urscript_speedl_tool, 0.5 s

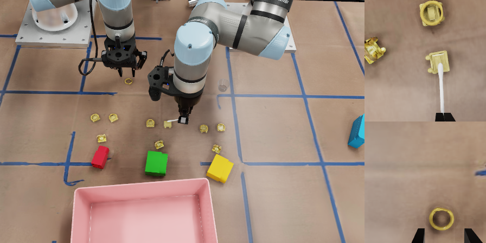R -133 769 610, 0 100 0, -100 0 -3, 36. L 49 746 435, 0 100 1, 15 -1 99, 2. Camera 804, 5 87 49, 100 -6 0

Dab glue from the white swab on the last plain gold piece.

speedl(in_tool([0.000, 0.000, 0.000, 0.00, 0.00, 0.00]), a=5) # right
rq_move(151) # right
speedl(in_tool([0.000, 0.000, 0.001, 0.00, 0.00, 0.00]), a=5) # left
rq_move(255) # left
